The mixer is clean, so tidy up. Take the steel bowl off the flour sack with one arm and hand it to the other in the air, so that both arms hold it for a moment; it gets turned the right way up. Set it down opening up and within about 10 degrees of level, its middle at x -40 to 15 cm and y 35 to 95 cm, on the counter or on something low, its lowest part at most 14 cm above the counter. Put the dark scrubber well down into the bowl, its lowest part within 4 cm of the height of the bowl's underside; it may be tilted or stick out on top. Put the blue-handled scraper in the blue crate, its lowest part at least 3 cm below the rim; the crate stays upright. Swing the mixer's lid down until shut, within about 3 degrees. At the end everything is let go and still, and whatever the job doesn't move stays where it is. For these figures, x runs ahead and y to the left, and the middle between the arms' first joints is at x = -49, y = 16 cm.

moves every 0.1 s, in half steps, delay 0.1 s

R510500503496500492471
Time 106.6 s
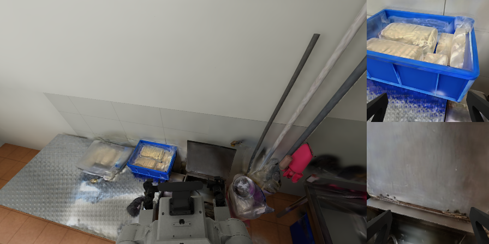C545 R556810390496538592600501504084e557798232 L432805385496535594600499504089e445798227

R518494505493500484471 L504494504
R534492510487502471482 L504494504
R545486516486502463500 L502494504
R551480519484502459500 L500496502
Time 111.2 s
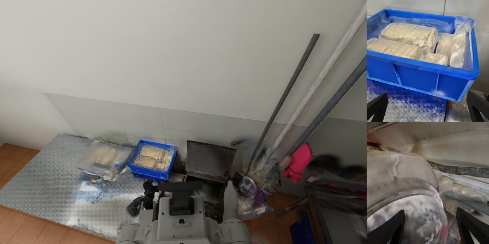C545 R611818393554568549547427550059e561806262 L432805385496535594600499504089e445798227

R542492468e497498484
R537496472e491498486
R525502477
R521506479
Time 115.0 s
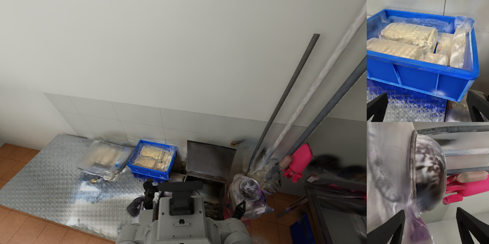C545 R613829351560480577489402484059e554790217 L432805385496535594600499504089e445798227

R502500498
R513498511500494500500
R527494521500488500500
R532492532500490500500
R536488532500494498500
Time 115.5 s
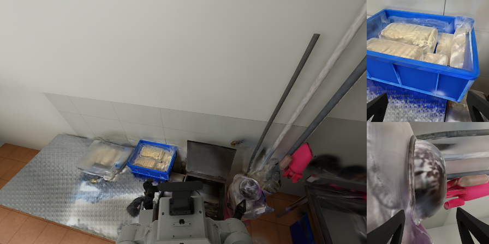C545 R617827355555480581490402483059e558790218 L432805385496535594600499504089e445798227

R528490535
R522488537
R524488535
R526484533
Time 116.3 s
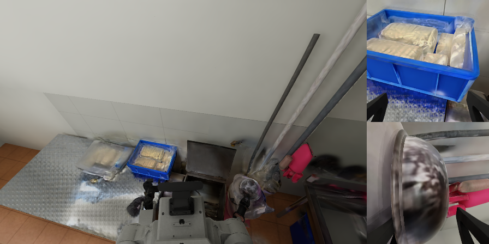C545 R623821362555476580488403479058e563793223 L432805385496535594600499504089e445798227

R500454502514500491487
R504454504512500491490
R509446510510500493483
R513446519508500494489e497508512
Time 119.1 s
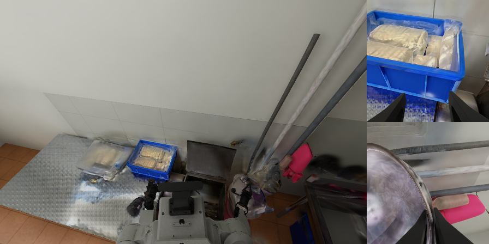C545 R611790371546487588498401486008e569788218 L439805385505532595600495496048e443798226

R364492533473470529493 L546514492502518492500
R366494533473472529494 L548512492502518492500
R370478533479474525494 L551514491502516492500
R376460538483476521494 L551514491502516492500
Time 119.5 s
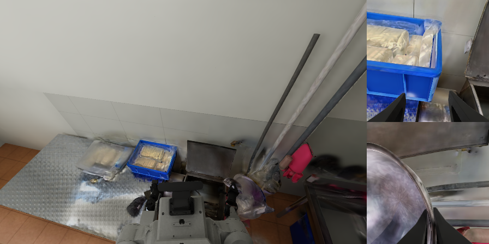C545 R582799376527527592525405521007e571789218 L450807384520529594598489483048e440797224

R374446546489476519494 L551512491502518492500
R371450550489476521494 L548512492502518492500
R369458551487476523494 L546512492502518492500
R373460554487476521494 L546512492502516492500
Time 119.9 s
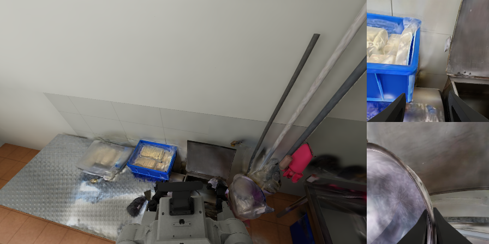C545 R559799381508547588536416541007e572793228 L458809382531526591595484472048e438797224

R375460556489478521494 L544510494502516494500
R379464556489480521494 L538508496502514494500
R379470556489480521494e476542613 L534508496504512494500
R379474558489482521494e466536614 L528506497504510494500
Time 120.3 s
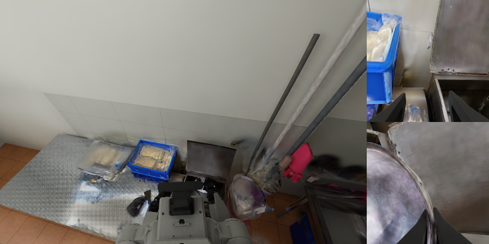C545 R534799387486561578541432561007e569801245 L466811381541522589591481463048e437797224

R377476558489482521494 L528506497502510496500
R387476556491484520494 L522504499500508496500
R399474553493486518494 L518502499502508496500
R432474545497490514494 L514502499502506498500
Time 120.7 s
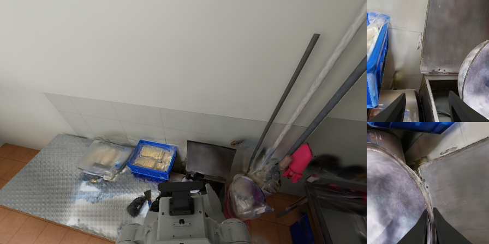C545 R511802393468570564541449576007e561806262 L471812380546520586588478458048e436797225

R452472538501494510494e450506544 L510504499
R479472527508498502494e463504522 L506500500
R493472522510500501494
R501474518510500499494
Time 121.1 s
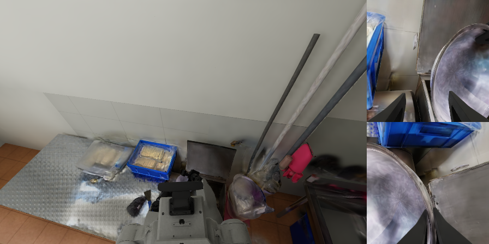C545 R503802395462570560542456579007e554807268 L472812380547520586587478457048e436797225

R505476518512502497494
R507474518512502497494
R505474518512502499494
R503478512508500498494
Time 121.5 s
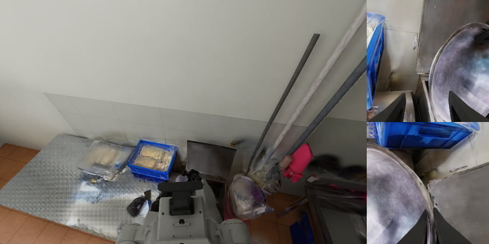C545 R504801397462569562542453578007e553807268 L472812380548519586587478457048e436797225

R502484508
R502492504
hold
hold
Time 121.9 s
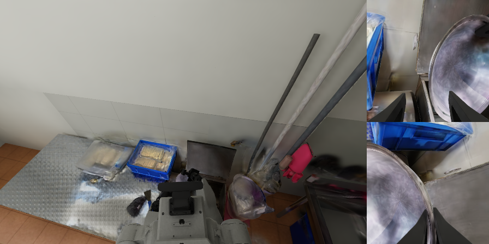C545 R504799398463568563542452577007e553807269 L472812380548520586587478457048e436798226

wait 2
L513502515494500500479
L525502527490500499479
L525498527494500498488
L515494527
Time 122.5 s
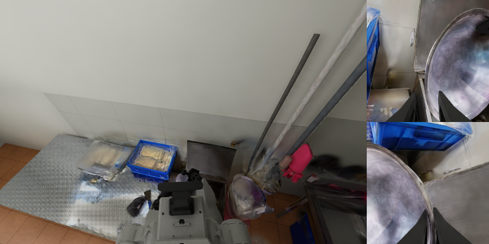C545 R504799398463568563542451577007e554807269 L476812383549523584587477456026e436799229

L511502523
L511506521
L507502512
L505498512
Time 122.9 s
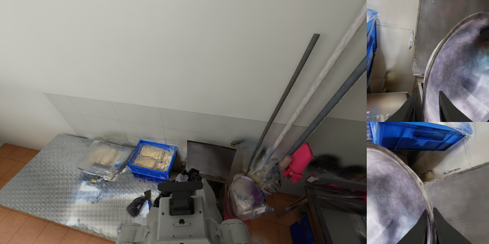C545 R504799398463568563542451577007e554807269 L478813386549523584587476456026e438800233

L505502512
L509504514
L509502516
L507502514
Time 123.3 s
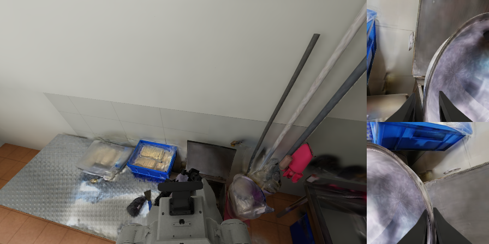C545 R504799398463568563542451577007e554807269 L479814389549523584587476456026e439801235

L503500510498500500474
L502500504498500500474
L500498502500498500486
L500498500500498498494
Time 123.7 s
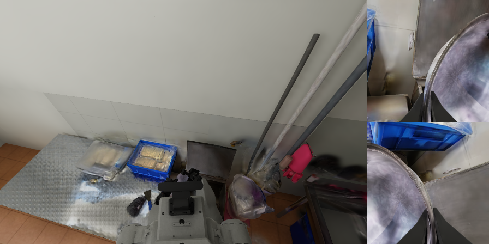C545 R504799398463568563542451577007e554807269 L480814390549524584587477456008e439802236

L500498500500498498494
L500498500498500498494
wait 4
R498500500500500500539
R500500500500500500539
R500500500500500502531
R500502500500500500511
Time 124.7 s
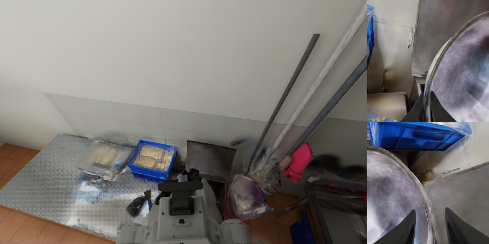C545 R504799398463568564542451577043e554807269 L480815389549525583587475457007e440802236

hold
hold
hold
hold
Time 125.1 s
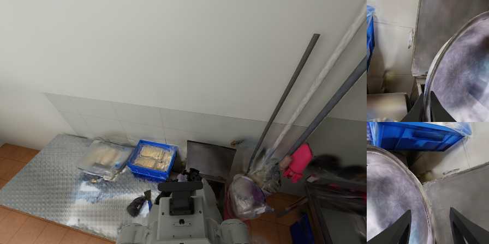C545 R504799398463568564542451577044e554807268 L480815389549525584587475457007e440802236

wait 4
R509484484
R518468469
R545448450502506504500
R569440441504512508500e497492434
R586458456507522516500e470488412 L474502495496496500494
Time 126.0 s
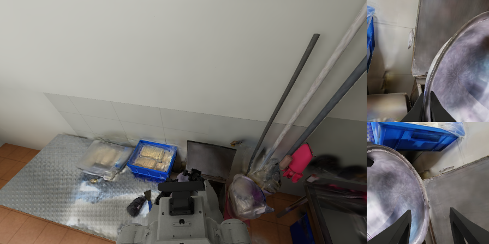C545 R515788390465564568548449572044e553806260 L480815390549525584587475457007e439802236

R586480472509528524500 L449506487490494497494
R583492482509532528500 L405508477480490495494
R589492484509532526500 L377516468474486495494
R597488485511532527500e475482437 L368516463472486495494
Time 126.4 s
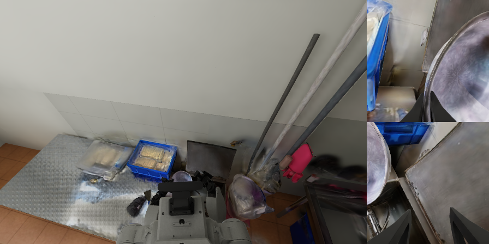C545 R532786388470554578568454557044e548804248 L463815387543533584589468467007e438801233

R601488485511534529500e491482445 L372516463472488495494
R613496482509532524540 L376514464472490493494
R625498482509532524540 L374512466472488493494
R623496484509528526533e501490472 L372512465472488495494
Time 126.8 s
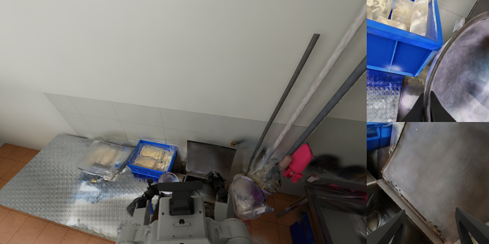C545 R555783385481543588586465536076e545801239 L436818380537547580590459483007e432799230

R619498484509526526514e525494477 L374512466472488495494
R625504482505522518505 L385512468476488493494e438488497
R633508483505524518500 L393512473478490493494e430486498
R621504484507522522500e524500497 L411514475480494497494
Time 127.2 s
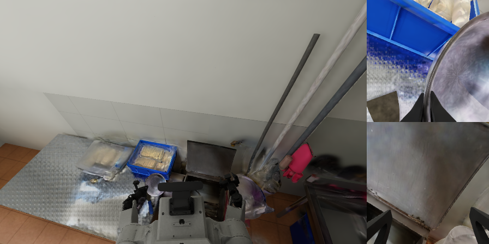C545 R584782381493534594597480515089e547800237 L410820374532560574588453500007e423797230

R619500488509522522500e540502500 L427512480482494499494
R627502486505522518500 L437508487486494497494e430478494
R633506485505524518500 L441510487486494495494e405464487
R609502491507518520500e529508519 L425512484484494497494
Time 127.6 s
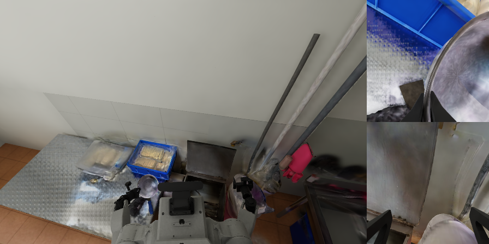C545 R609781378504528596600493498089e551801239 L399821371531565570586450508007e410793229

R588500496507516518500e537504514 L407518481480494501494
R564504493501510510500 L405522487478492499494e386444502
R552500493500508506500 L408524489478492497494e381438508
R520500501 L398528493478492497494e383436516
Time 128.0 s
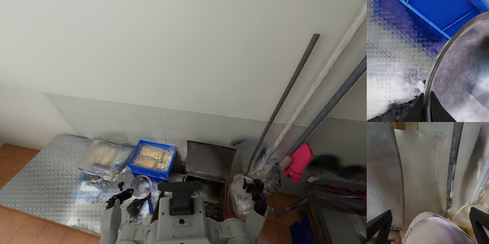C545 R621782376509527596600500491089e555801241 L384824369528572564585450519007e394785229

R502498504e518496491 L390532496476490497494e390436529
Re521492481 L386538504474490497494e398440541
L387540508474490497494
L391544515474490497494
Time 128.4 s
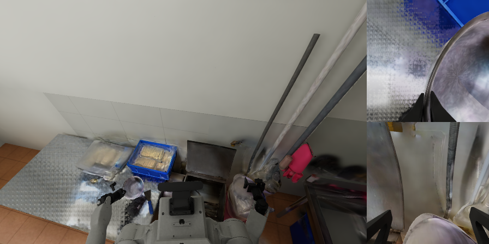C545 R621782377508527596600502491089e557801240 L362833368526581552580452535007e374774237

L393538525478488497494e414444572
Re517492485 L400536531480490497494e420442578
Re521492481 L400534533480490499494e428446584
L412522530484492501494
